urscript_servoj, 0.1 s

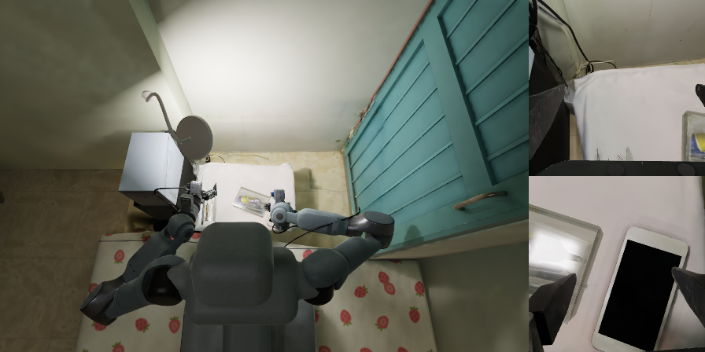R joints -17 40 -57 123 112 -9 73, 359 -125 82, 39 2 -92, 2 -100 -1, 80. L joints 84 -39 -18 -137 -61 32 -40, 425 202 234, 81 -13 -56, -15 -99 2, 101. Camera -13 -50 1416, 37 -1 -93, -1 -100 1
servoj([-0.2969, 0.7047, -1.0023, 2.1395, 1.9537, -0.1507, 1.2683]) # right
rq_move(54) # right
servoj([1.4710, -0.6784, -0.3183, -2.3988, -1.0632, 0.5624, -0.6997]) # left
rq_move(0) # left

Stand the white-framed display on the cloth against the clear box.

servoj([-0.3370, 0.7316, -0.9794, 2.1447, 1.9856, -0.0186, 1.3619]) # right
rq_move(28) # right
